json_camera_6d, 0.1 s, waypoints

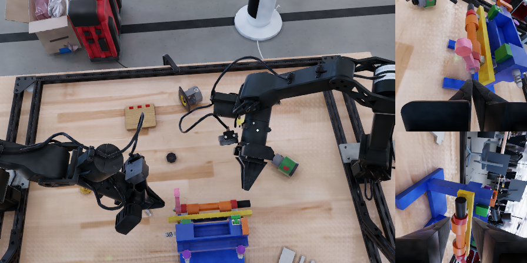R 111 120 793, -18 98 -6, 3 -6 -100, 26. L -86 159 776, 78 44 45, 8 64 -76, 0. Camera 904, -1 -44 -90
{"right": {"position": [0.111, 0.120, 0.793], "rotation": [0.984, 0.179, 0.014, 0.025, -0.060, -0.998], "gripper": 0.026}, "left": {"position": [-0.086, 0.159, 0.776], "rotation": [0.626, -0.628, -0.463, 0.082, 0.643, -0.761], "gripper": 0.000}}

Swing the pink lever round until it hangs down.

{"right": {"position": [0.111, 0.120, 0.793], "rotation": [0.984, 0.179, 0.016, 0.024, -0.044, -0.999], "gripper": 0.027}, "left": {"position": [-0.084, 0.150, 0.754], "rotation": [0.374, -0.710, -0.596, 0.171, 0.685, -0.708], "gripper": 0.000}}
